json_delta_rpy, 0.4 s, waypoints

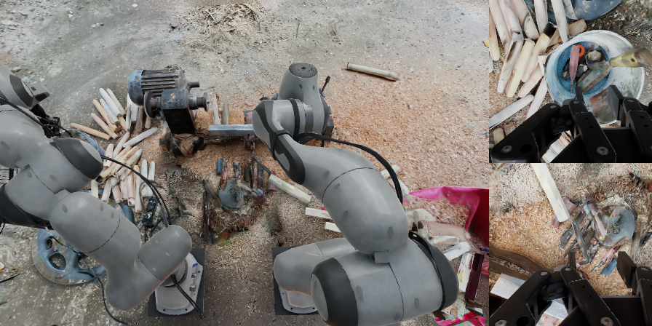R 386 -145 376, -11 8 -99, -53 84 12, 48. L 483 703 298, -14 0 -99, 0 100 0, 32. Camera -35 -33 1245, 38 0 -92, -1 -100 -1

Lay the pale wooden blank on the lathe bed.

{"right": {"position": {"x": -34.9, "y": -31.8, "z": -59.3}, "rotation": {"roll": -1.5, "pitch": -2.0, "yaw": 8.1}, "grip": 0.55}, "left": {"position": {"x": 0.1, "y": 0.1, "z": -0.1}, "rotation": {"roll": -0.1, "pitch": 0.0, "yaw": 0.0}}}
